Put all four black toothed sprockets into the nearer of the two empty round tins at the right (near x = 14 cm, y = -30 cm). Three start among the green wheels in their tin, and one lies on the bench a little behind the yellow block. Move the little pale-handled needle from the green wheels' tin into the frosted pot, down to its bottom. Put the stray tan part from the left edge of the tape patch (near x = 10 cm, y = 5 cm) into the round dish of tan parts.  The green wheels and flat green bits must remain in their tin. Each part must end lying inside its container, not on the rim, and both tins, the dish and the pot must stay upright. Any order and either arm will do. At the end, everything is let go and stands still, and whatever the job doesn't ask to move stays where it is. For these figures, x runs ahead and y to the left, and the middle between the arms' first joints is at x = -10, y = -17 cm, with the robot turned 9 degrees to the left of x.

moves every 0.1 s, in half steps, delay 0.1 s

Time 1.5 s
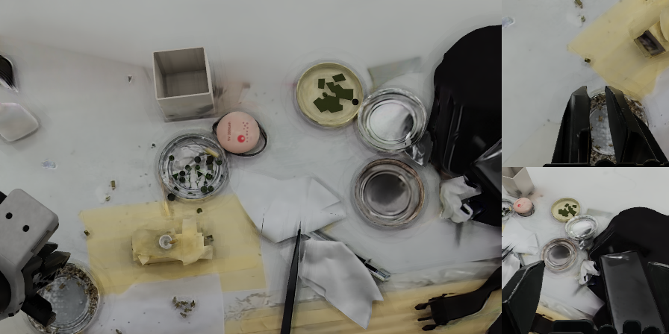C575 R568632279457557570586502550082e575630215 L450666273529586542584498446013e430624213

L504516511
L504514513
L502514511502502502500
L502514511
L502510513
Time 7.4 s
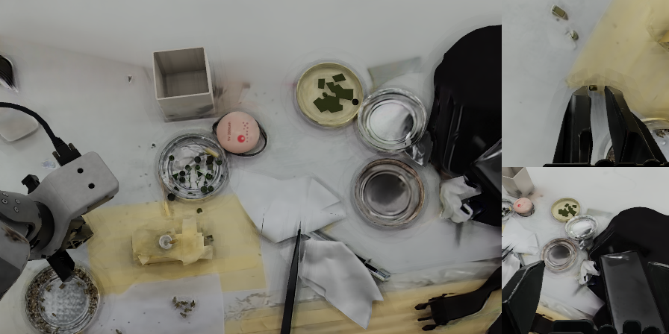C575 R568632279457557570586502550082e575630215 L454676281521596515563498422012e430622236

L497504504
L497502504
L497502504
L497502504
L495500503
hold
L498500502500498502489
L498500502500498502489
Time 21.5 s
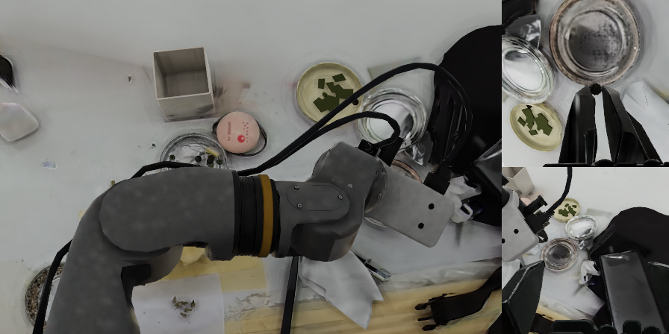C575 R568632279457557570586502550082e575630215 L533668292526594522456532416008e481615270

L545504522508498499494
L527500521506500499494
L515504521506498501494
L516508515
L514512515
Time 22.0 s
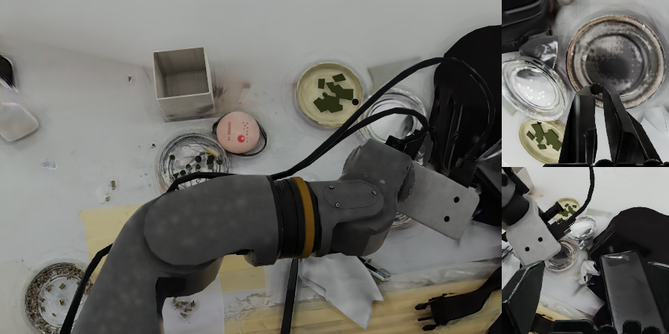C575 R568632279457557570586502550082e575630215 L539670294525594524457533416008e488616268

L512512514
L510510512
L510510512
L510510510
L508510512
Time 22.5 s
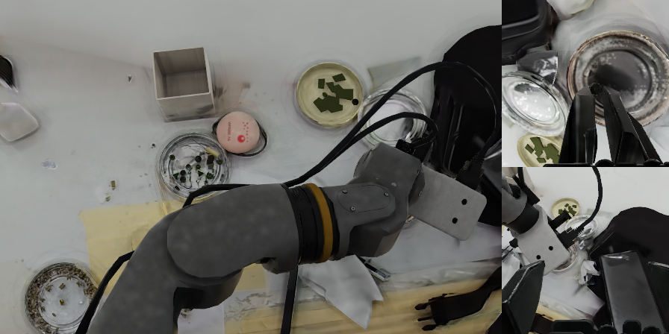C575 R568632279457557570586502550082e575630215 L542673294525594524457533416008e492617265

L504504511
L502500511
L503496509
L501496506
L503496507
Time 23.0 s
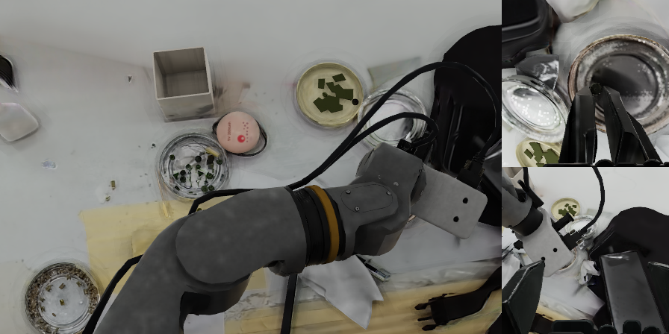C575 R568632279457557570586502550082e575630215 L543675295525594524458533416008e493618264

L501496506
L501498506
L502498502
L499498504
hold
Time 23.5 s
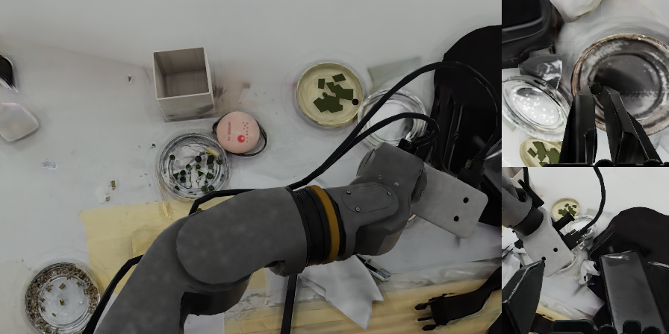C575 R568632279457557570586502550082e575630215 L543674295526593525457534416008e493618264

hold
L500500502502500500514
hold
hold
L500500500500500500490
L500500500500500500490
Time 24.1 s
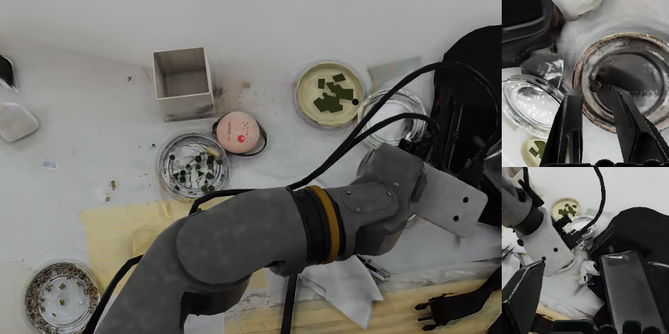C575 R568632279457557570586502550082e575630215 L543674296525593526457535417020e493618264

L500500500500500500495
hold
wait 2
L494474501
L486448502498502502500
L466448496493508503500
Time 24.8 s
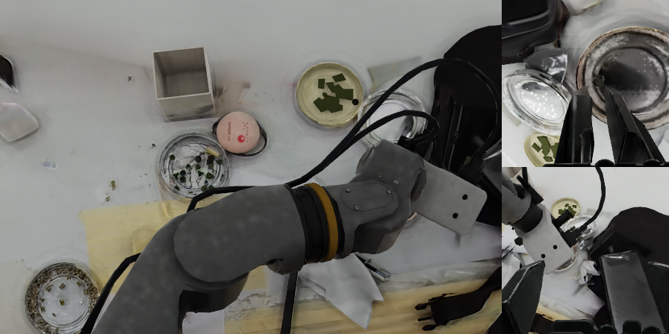C575 R568632279457557570586502550082e575630215 L542672297524593527457536417011e492617265

L451464491489510502500
L439482489489510502500
L439486491490512500500
L439490491492514501500
L438492493492514501500
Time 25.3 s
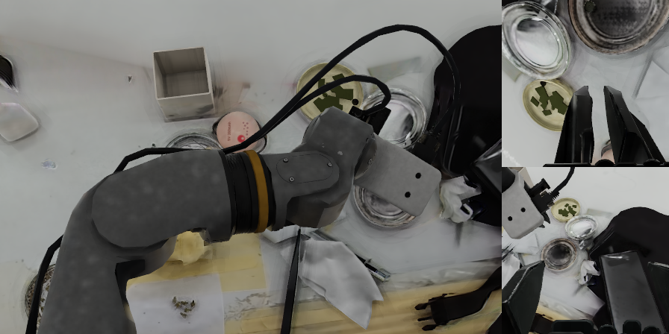C575 R568632279457557570586502550082e575630215 L527665300522595523453531418011e478611271

L438492493491514503500
L438492495491514503500
L438490497492514501500
L437490499492514501500
L437490501492514501500
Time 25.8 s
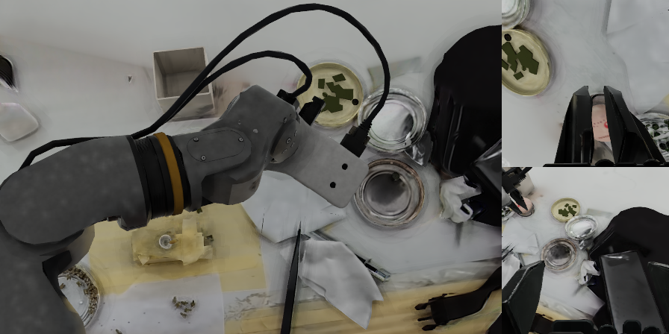C575 R568632279457557570586502550082e575630215 L510665301520597517446525420011e463608271

L437490501494514501500
L434488505494512501500
L434488507494512501500
L461492503496510499500
L462498506498506500500
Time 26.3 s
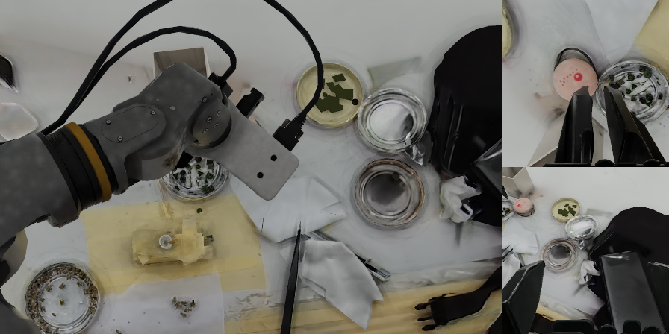C575 R568632279457557570586502550082e575630215 L495663301519598510439520423011e452606268

L462504506496506499500
L454506506
L471502505
L487510504498502498500
L497518504
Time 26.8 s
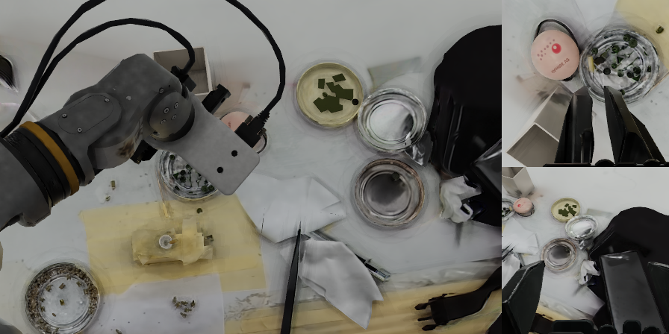C575 R568632279457557570586502550082e575630215 L487664302519598508436518425011e449606266

L499520506
L501516504
L499514504
L499514504500500500500
L501514504
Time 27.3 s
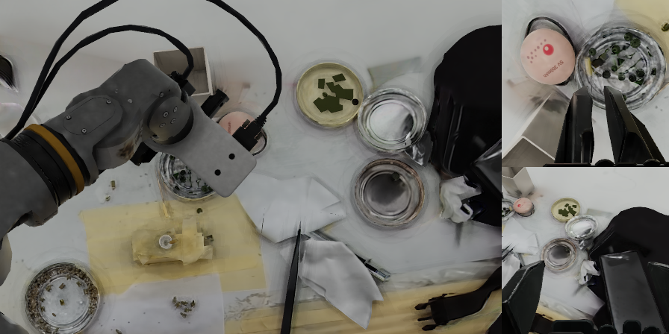C575 R568632279457557570586502550082e575630215 L487668303519598507436518426011e450608266

L501512504e504518499
L499506504e500516498
L501498504
L503492505
L504496503
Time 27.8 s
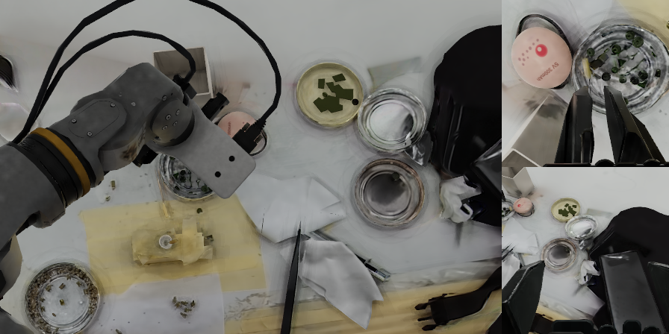C575 R568632279457557570586502550082e575630215 L486671303518598507435517426011e450611266

L504496501
L504496501
L502496500
hold
hold
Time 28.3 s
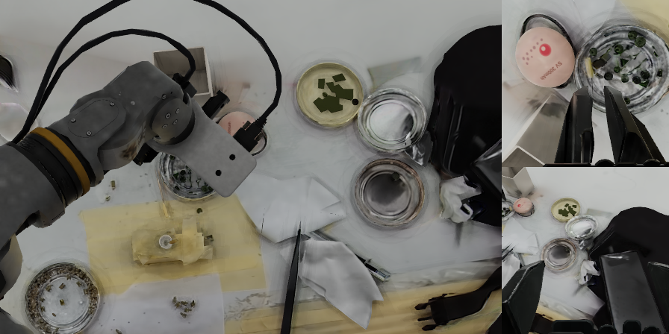C575 R568632279457557570586502550082e575630215 L487670304518598508435518426011e450611266

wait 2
L504508501496502497500
L506516499494504497500
L506518501492504497500
L506514501494502497500
L504512501
